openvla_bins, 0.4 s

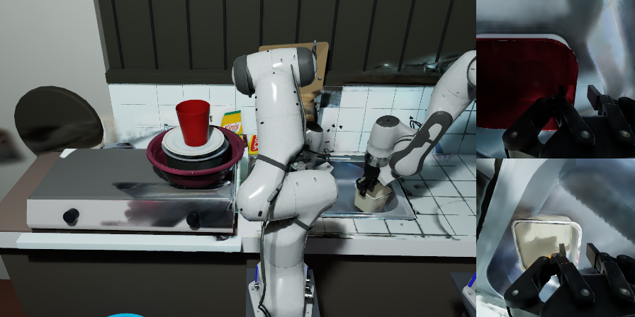R 494 125 1609, 1 72 69, -84 38 -39, 40. L 208 150 1637, -14 76 63, -54 48 -69, 42. Camera 1057, 0 -85 -53

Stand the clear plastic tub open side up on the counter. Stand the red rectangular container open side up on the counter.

128 132 132 128 128 128 115 128 129 129 127 128 128 121
